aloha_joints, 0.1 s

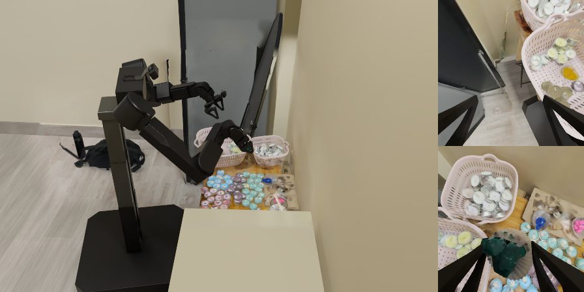R joints -47 18 65 -92 -39 -50 67, 528 -61 157, 59 10 -80, 18 -98 1, 65. L joints 12 -43 -9 103 48 -9 -71, 438 301 161, 51 -26 -82, -45 -89 0, 99. Camera 133 -1609 1255, 13 82 -56, 99 -16 0
[0.209, -0.742, -0.160, 1.801, 0.832, -0.156, -1.235, 0.99, -0.822, 0.307, 1.142, -1.600, -0.673, -0.873, 1.164, 0.65]

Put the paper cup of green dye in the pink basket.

[0.209, -0.742, -0.160, 1.801, 0.832, -0.156, -1.235, 0.99, -0.793, 0.250, 1.173, -1.647, -0.596, -0.926, 1.224, 0.58]
